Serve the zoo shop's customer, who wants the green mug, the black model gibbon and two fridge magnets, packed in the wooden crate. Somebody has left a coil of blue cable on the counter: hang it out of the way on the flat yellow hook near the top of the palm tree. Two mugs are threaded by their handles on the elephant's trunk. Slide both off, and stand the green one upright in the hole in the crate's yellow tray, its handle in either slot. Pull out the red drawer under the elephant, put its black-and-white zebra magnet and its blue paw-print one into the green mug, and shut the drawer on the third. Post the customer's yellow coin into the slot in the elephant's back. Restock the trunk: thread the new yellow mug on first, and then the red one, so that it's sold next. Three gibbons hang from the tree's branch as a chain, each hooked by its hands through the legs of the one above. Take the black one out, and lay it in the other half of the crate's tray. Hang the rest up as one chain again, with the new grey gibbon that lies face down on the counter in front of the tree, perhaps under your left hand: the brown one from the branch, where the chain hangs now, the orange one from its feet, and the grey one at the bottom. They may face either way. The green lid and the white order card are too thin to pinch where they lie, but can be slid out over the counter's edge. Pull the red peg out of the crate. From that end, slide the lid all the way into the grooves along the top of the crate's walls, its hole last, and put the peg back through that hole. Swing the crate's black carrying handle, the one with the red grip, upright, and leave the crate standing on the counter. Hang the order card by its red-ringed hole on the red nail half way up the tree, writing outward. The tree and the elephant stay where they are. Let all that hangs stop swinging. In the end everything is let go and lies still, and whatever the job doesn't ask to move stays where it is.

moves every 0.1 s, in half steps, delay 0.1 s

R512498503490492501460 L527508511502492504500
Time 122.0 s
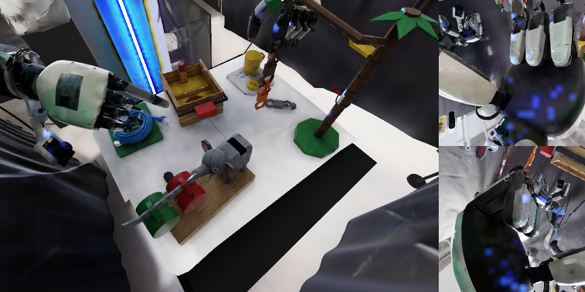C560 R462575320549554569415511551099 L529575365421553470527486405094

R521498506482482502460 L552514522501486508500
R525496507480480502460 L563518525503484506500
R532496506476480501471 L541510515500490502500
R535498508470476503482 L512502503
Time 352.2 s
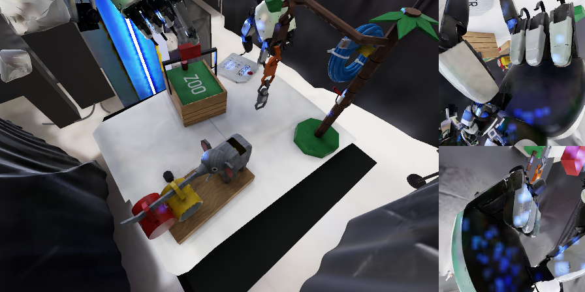C560 R486553345561570537462485591056 L528593381444582486547517414043

L476502533503466523486
L476500531502466520495
L478498530502466520500
L478498532502468520500
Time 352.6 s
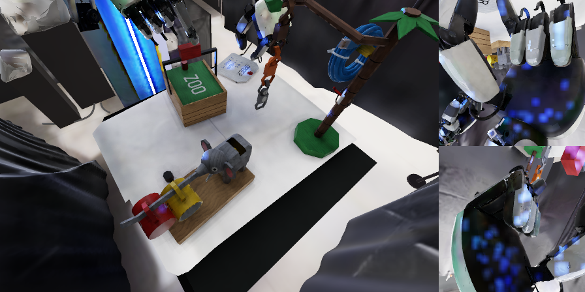C560 R486553345561570537462485591056 L524593386437573473562526426028

L480498530502468520500
L480498530502468520500
L483498528500468520500
L483500528502468520500
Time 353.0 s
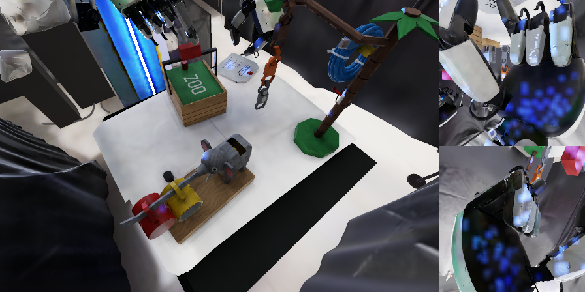C560 R486553345561570537462485591056 L519593391434562458572537442028

L483500528502470520500
L481498526501470522500
L483500528501472522500
L485498526499472522500
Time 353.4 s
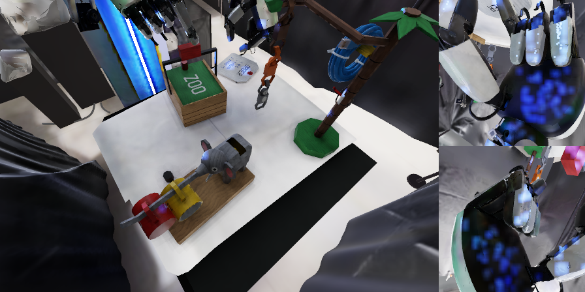C560 R486553345561570537462485591056 L516592395437551442577549459028

L487500527501472522500
L485500524501472522500
L488502521501472522500
L488504521501472522500
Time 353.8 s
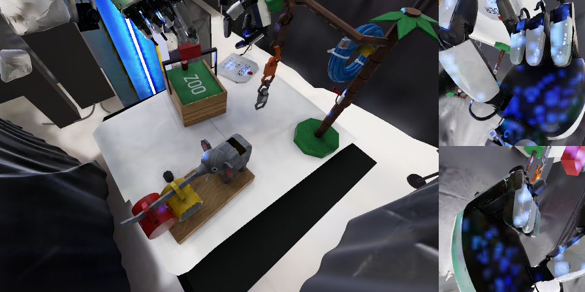C560 R486553345561570537462485591056 L513592399445539427575562477028

L488504521501472524500
L488504521499472524500
L488506519501474524500
L488506517501476524500
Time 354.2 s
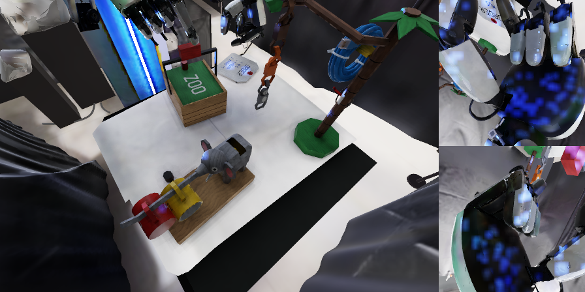C560 R486553345561570537462485591056 L510591402456529415566575492028

L490506513499474526500
L490508515499474526500
L490512515501476526500
L489512511501476526500
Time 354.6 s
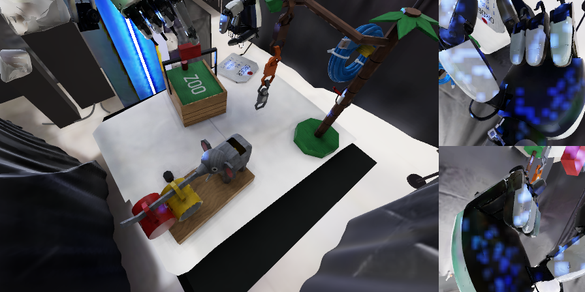C560 R486553345561570537462485591056 L509592403468521408553585501028

L491512507501476526500
L491514505499476526500
L491516505499476528500
L492518503501476528500
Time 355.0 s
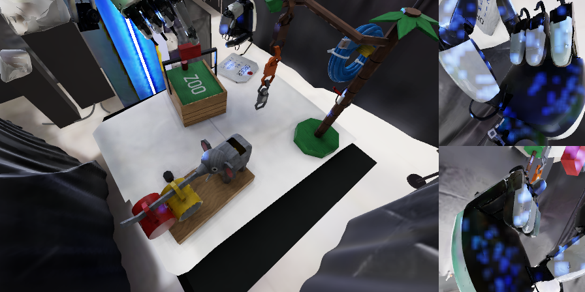C560 R486553345561570537462485591056 L509593403484515403536593509028

L490520499501478528500
L491522493499476530500
L491524489499478528500
L491524491499484526500
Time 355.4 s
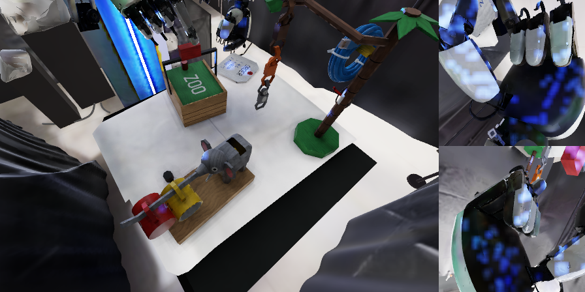C560 R486553345561570537462485591056 L508596402500513401514598513028

L493518493500488520500
L494516495500492514500
L495514493501492512500
L497514492501492512500
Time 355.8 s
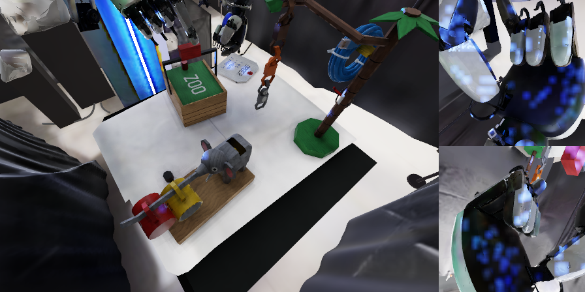C560 R486553345561570537462485591056 L507599400508514401500599514028

L497516492500492514500
L497514494501492512500
L496510498499498506500
L496506500
